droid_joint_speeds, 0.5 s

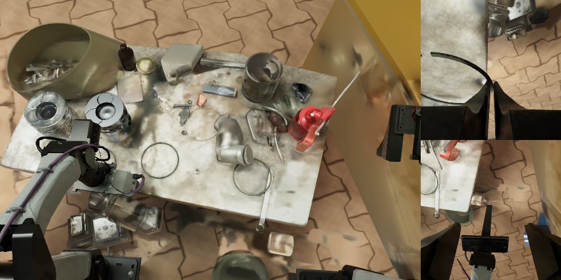R joints -10 86 109 -88 -6 -9, 274 -344 305, 44 4 -90, 2 -100 -3, 87. L joints 4 84 47 -54 0 99, 221 359 42, -3 0 -100, -100 9 3, 4. Camera 45 36 888, 36 1 -93, 7 -100 2

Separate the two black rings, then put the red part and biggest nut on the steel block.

[0.00, 0.00, 0.00, 0.00, 0.00, 0.00, 0.00, 0.17, 0.14, 0.05, 0.10, 0.00, 0.15, 1.00]
